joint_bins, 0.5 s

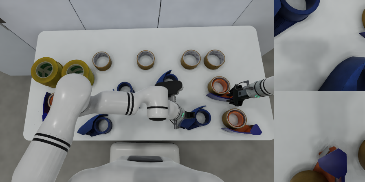R joints 29 70 -122 -64 -95 -68 280, 322 -367 68, 2 15 -99, -99 12 0, 15. L joints -85 -112 155 72 -75 -42 -90, 236 -162 95, 0 -43 -90, 0 -90 43, 0. Camera 159 17 849, 24 4 -97, 1 -100 -4

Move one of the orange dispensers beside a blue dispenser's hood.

128 135 126 138 126 133 123 52 128 128 128 128 128 128 128 0
